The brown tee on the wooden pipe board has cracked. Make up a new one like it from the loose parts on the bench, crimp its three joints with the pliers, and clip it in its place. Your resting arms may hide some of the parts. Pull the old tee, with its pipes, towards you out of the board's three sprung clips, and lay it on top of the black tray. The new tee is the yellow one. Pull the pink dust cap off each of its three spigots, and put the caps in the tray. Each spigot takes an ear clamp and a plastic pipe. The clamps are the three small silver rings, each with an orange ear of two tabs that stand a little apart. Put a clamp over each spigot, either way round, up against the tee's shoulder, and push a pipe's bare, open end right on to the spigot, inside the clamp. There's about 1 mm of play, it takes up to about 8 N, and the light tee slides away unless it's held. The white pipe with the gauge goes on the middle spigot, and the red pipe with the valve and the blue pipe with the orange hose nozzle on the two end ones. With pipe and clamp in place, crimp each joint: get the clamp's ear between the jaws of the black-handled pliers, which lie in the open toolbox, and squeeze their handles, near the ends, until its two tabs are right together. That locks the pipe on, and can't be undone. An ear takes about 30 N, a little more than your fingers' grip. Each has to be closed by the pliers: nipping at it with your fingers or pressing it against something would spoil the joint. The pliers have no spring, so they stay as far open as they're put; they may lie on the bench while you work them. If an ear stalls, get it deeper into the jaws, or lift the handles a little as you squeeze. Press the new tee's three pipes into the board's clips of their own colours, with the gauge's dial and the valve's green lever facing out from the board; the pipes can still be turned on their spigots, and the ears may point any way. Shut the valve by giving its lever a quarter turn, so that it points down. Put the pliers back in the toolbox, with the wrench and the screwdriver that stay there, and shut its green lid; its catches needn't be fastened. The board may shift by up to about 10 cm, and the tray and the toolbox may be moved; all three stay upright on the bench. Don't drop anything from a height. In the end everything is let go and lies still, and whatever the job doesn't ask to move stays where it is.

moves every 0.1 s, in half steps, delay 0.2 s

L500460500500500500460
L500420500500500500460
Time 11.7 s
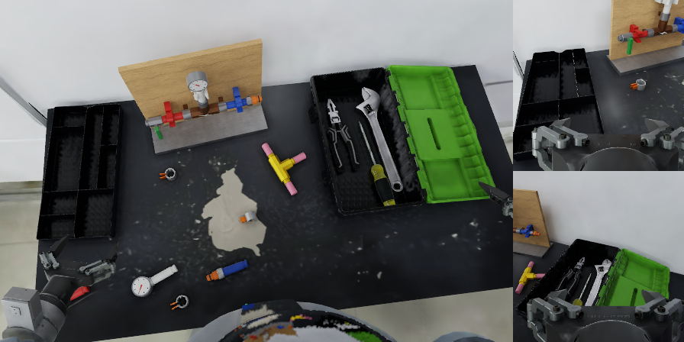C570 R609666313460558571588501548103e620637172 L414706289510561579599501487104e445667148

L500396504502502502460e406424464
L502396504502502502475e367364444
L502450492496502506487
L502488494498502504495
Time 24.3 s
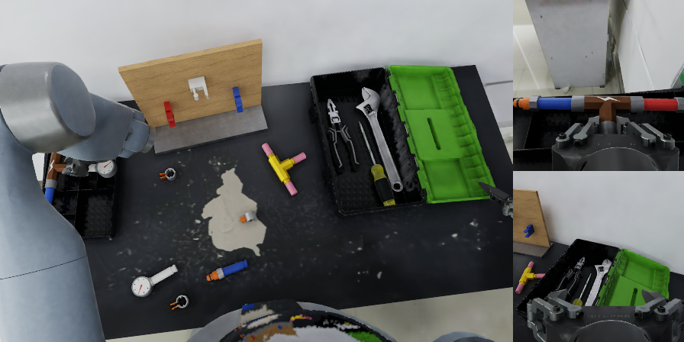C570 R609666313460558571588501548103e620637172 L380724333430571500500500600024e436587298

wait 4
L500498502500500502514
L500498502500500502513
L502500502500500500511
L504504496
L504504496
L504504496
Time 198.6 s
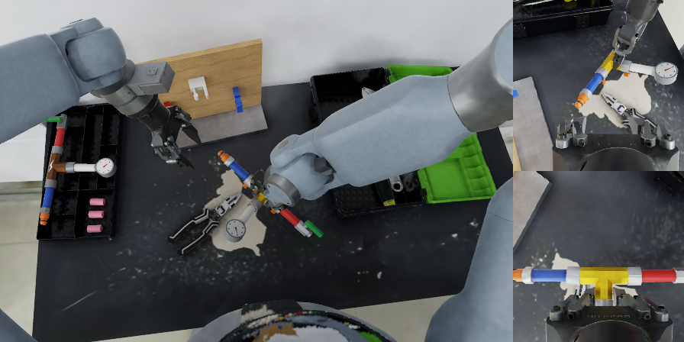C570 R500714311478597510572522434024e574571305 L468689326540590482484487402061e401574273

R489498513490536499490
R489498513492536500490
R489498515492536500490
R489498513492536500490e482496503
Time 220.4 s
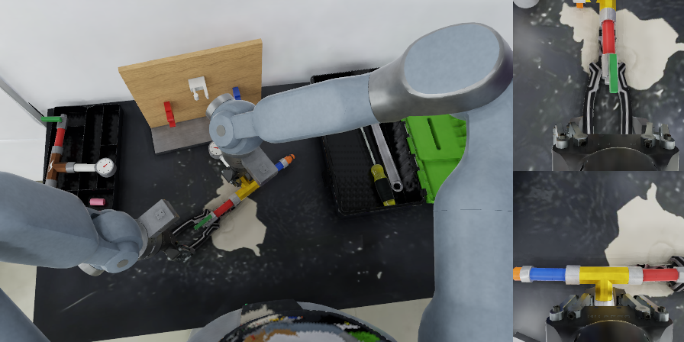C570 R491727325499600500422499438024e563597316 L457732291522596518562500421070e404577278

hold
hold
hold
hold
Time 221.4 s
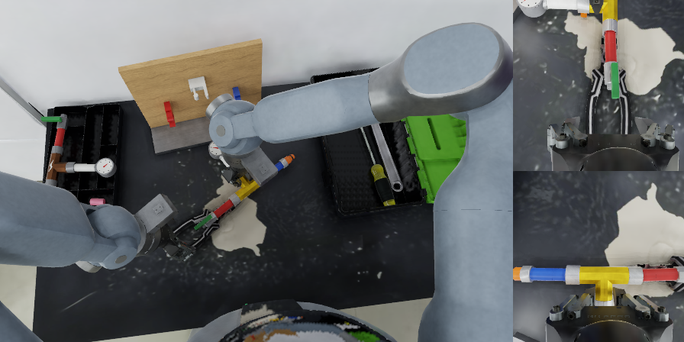C570 R491727325499600500422500437024e563597316 L458728292522596518563500422079e404572275

hold
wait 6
L500500500500500500460
L500500500500500500460
L500500500500500500460
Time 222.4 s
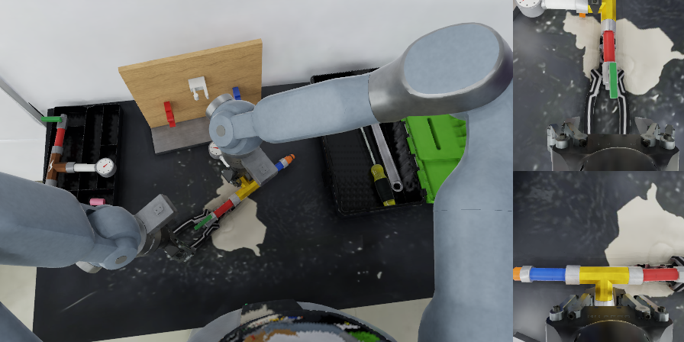C570 R491727325499600500422500437024e563597316 L458727292522596517563499422075e404572275

L500500500500500500472
L500500500500500500483
L500500500500500500492
hold
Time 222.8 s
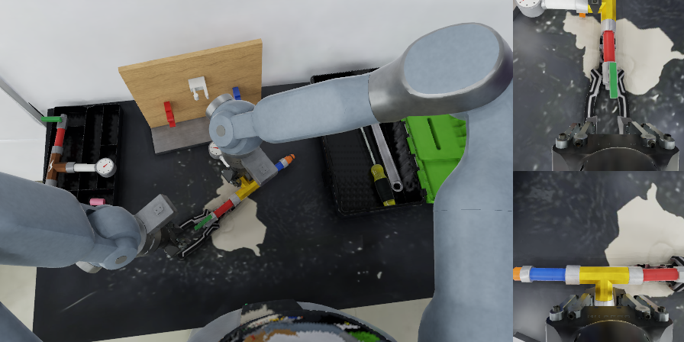C570 R491727325499600500422500437024e563597316 L458727292522596517563499422027e404572275

hold
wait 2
L500508500
L502512500
L502514502502502498500
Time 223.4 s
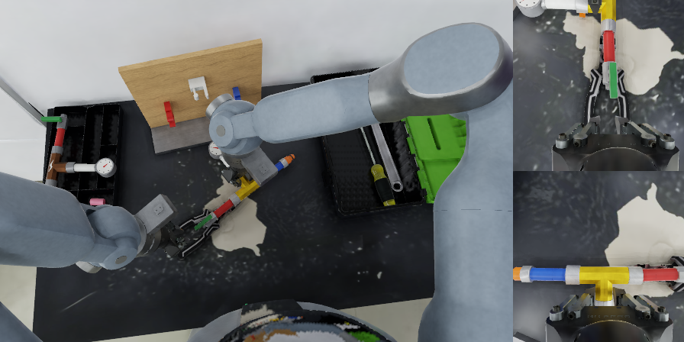C570 R491727325499600500422500437024e563597316 L458728291523596517563499422023e404573275

L500514506
L496514504
L498514504
L500510506
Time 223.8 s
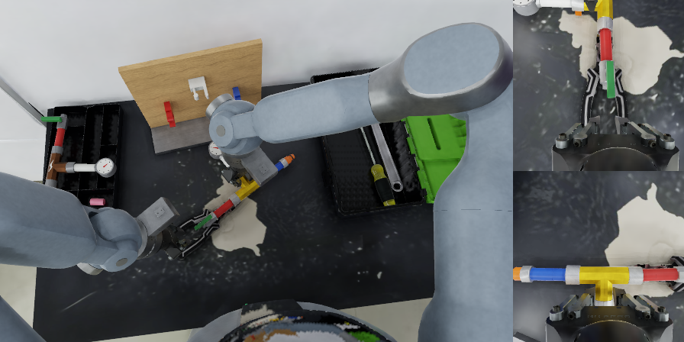C570 R491727325499600500422500437024e563597316 L459730291524596517562499421023e404575277

L500506506
L498502506
L498500504
L500500504
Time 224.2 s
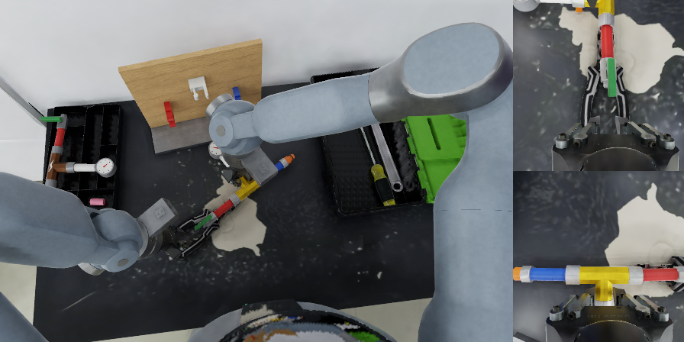C570 R491727325499600500422500437024e563597316 L459731291524596517562499422023e404576277

L500502504
L498502504
L498500504
L500500504
L500500504
L498500504
L498502504
L500502504
L500500504
L498500504502502500520
L498500504502502500520
L498502504500500502514
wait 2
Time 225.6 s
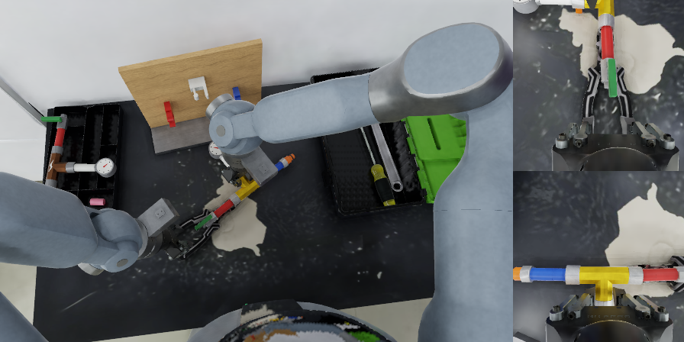C570 R491727325499600500422500437024e563597316 L459731292524595518562499421039e404576277

hold
hold
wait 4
L500500500502500500521
L500500500502500500521
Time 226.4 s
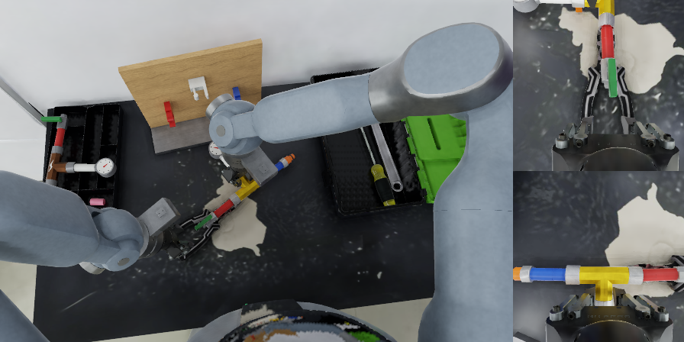C570 R491727325499600500422500437024e563597316 L459732292523596517561499421041e405576278

L500500498500500498516
L502500496498500498505
L500500496
L500498496
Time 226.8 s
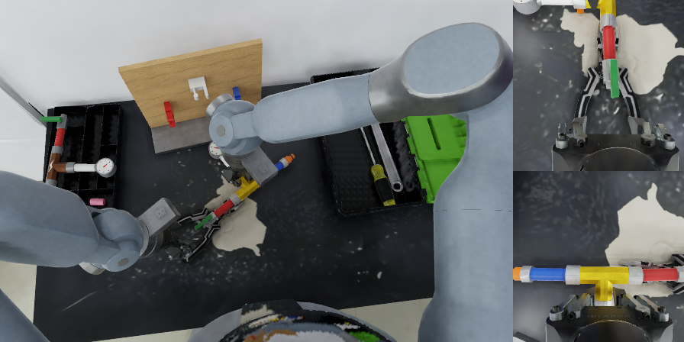C570 R491727325499600500422500437024e563597316 L458732292523595519561500421061e405576278

hold
L500480496
L498460498
L500468498
L502488494
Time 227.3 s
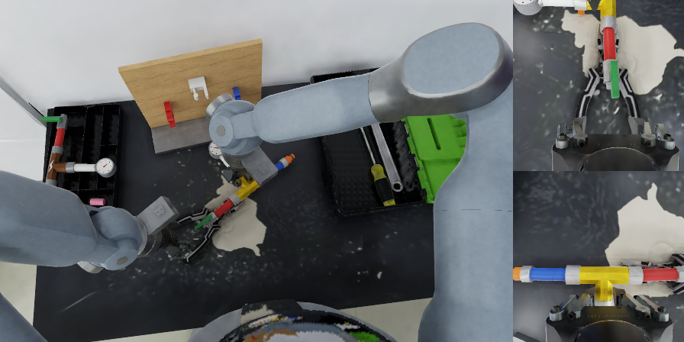C570 R491727325499600500422500437024e563597316 L458728293523596518561500421061e404574276

L502500492
L500500494
L500500494
L500500494
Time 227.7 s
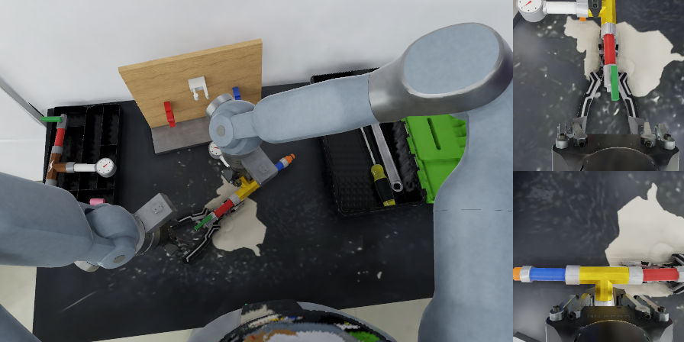C570 R491727325499600500422500437024e563597316 L458727293523595518562500421061e404571274

L500500494
L500500494
L500500494
L502500496
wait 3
R498474498500510502490 L500498498500502500540
R498448496500518502490 L500500498502500500540
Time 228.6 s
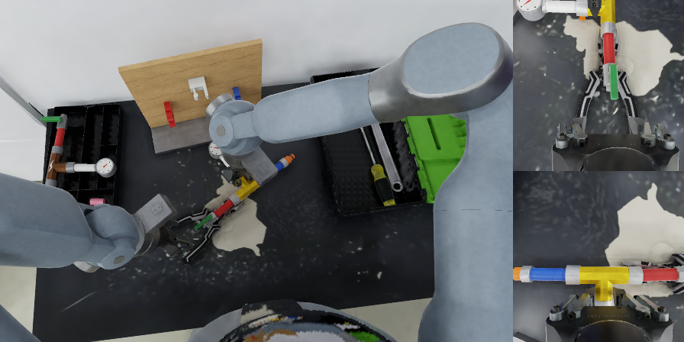C570 R491727325499600500422500437024e563597315 L458727292524595518562500421061e404571274

R496458500500526502490 L500500500502500500531
R496484498498534502490 L500500498500500500512
R500502492498536502490e522524503
R500502494498536502490e528530504
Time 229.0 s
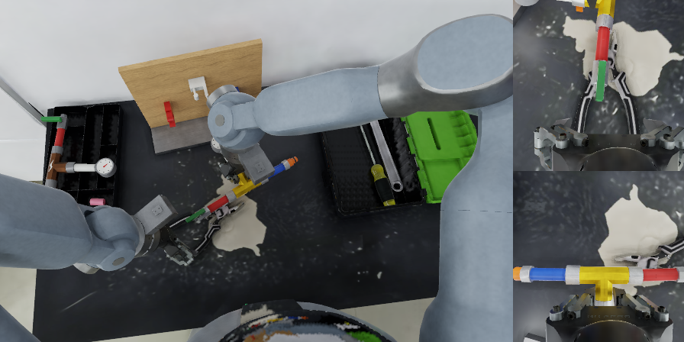C570 R490720324498600499413498450024e565593315 L458727292524595519561500421101e404571274

R497502488496536504490
R495498492496536504490
R497498492496536502490
R497500492496538502490
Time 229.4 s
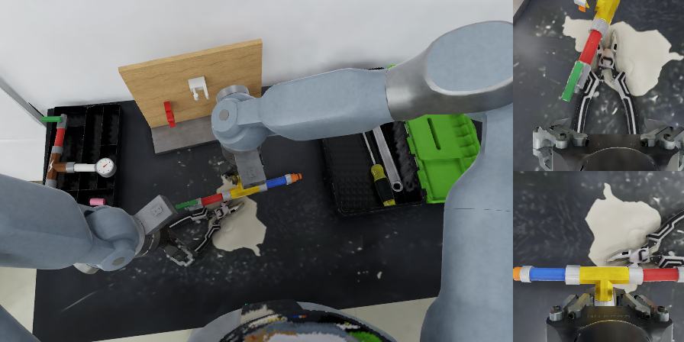C570 R490720323496600498403496475024e568597315 L458727292524595519561500421102e404571274

R497500490496536502490e522528501
R499500490496536502490e524530501
R497500488494536504490
R497500490494536502490
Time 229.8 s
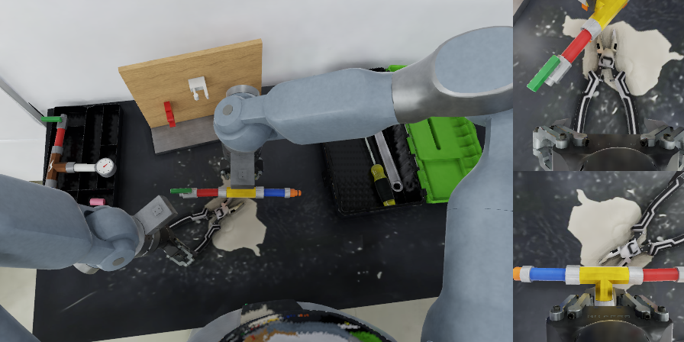C570 R490720321494600497400495502024e571600315 L458727292524595518561500421102e404571274

R499500492494536500490
R497498492496536502490
R499498492496538502490
R497500490494536502490
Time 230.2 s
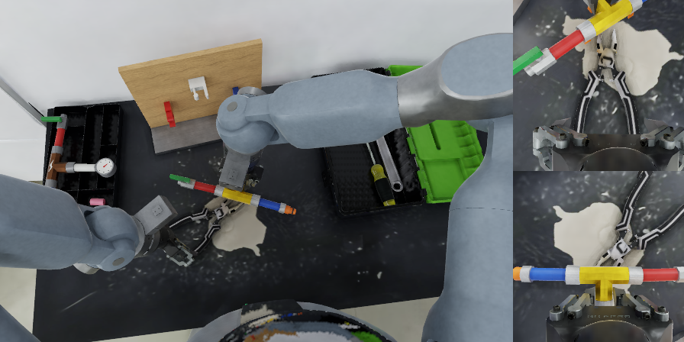C570 R489720319492600495404494529024e574603315 L458727292524595518561500421102e404571274

R495500490494536502490
R497500492494536502490
R497498490494536502490
R497498490494536500490
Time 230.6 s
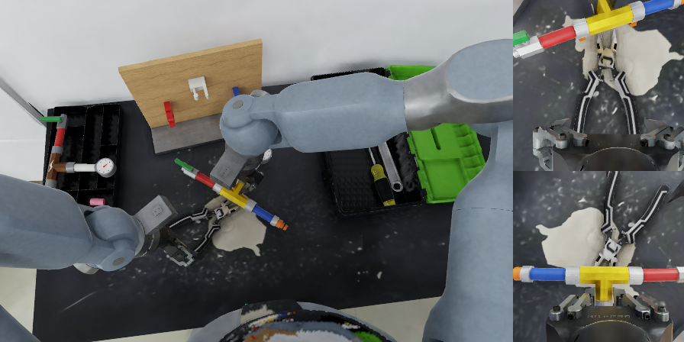C570 R489720318490599494416495553024e577606315 L458727292524595519561500421102e404571274

R495500490492536500490
R495500490492536501490
R496510494496522502490 L500510500
R498516496498508500490e490492501 L500520500
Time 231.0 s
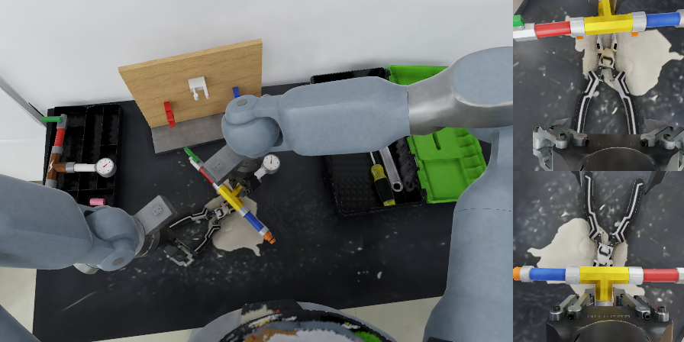C570 R488720316489599492433498574024e579609315 L458727292524595519561500421102e404572274

R498518496e482482503 L498524502
R500514502 L500518506502502502500
R500512502500502500490 L500514506
R500510498 L502512506
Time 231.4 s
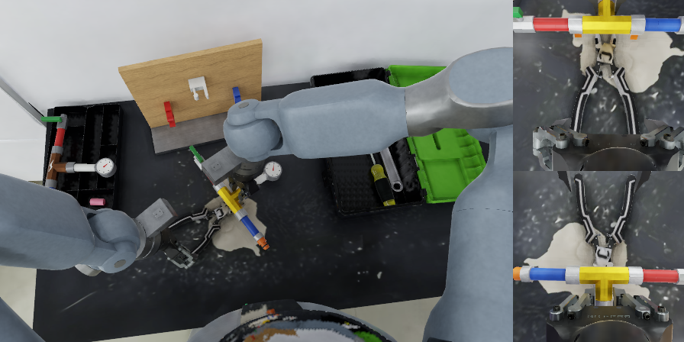C570 R488723316488599491438499579024e578609315 L458730291523596518561500421102e404575276

R500510498e488484501 L500512506
R500510500e484478503 L500510506
R502508502502502498490 L500512506
R500506502 L498512508
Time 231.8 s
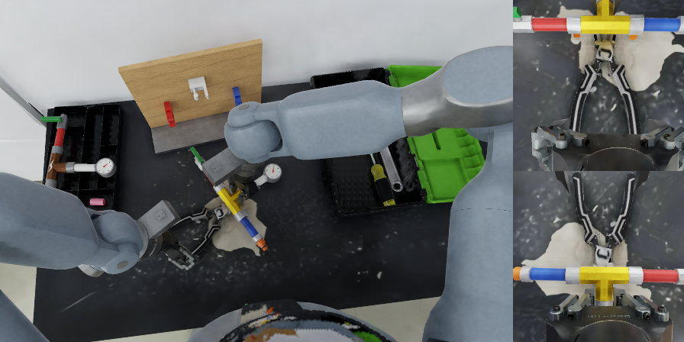C570 R487725315487599491439499579024e577609315 L458732291523596518561500421106e404576278

R500504498 L498512508
R500504496e494490502 L500512508
Re494490500 L500512508
L500512508
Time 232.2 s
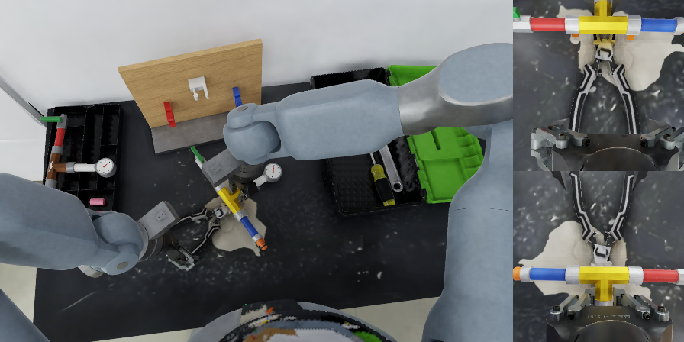C570 R487726315488599492440499580024e576607315 L458732291523596518561500420106e404577278

L500512508
L500512508
L500512508
L500512508
L500512508
L500512508
L500512508
L500512508
L500512508
R496500498 L500510508
R492502496 L500512508
R489502491 L500512508
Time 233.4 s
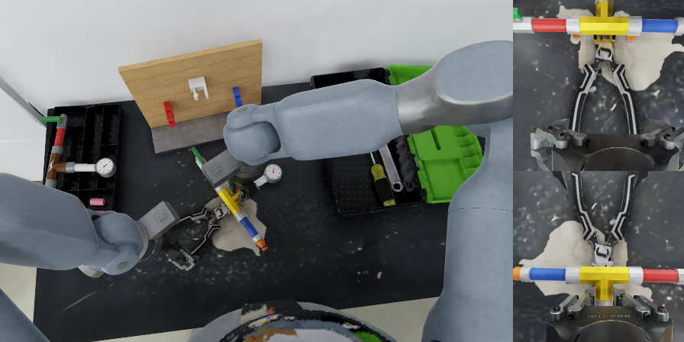C570 R487726315488599492440499580024e575606315 L458732291523596518561500420106e404577278

R485500487e476484503 L500512508
R481498485e472480502 L500510508
R487498491 L500510508
R491500491 L500512508
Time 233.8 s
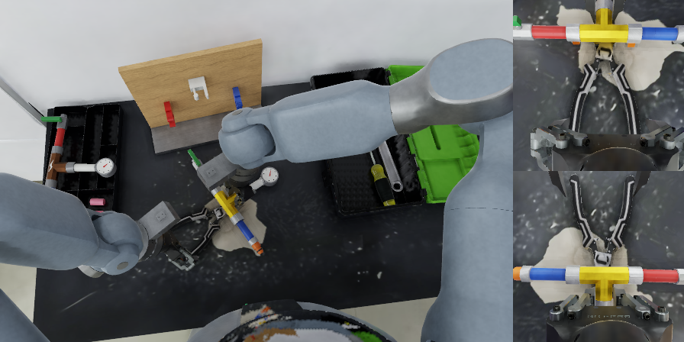C570 R484726313488599492440499580024e572605316 L458732291523596518561500420106e404577278

R494502494 L500512508
R494502494e482484501 L500510508
R493500492e480480501 L500510508
R494498496 L500512508
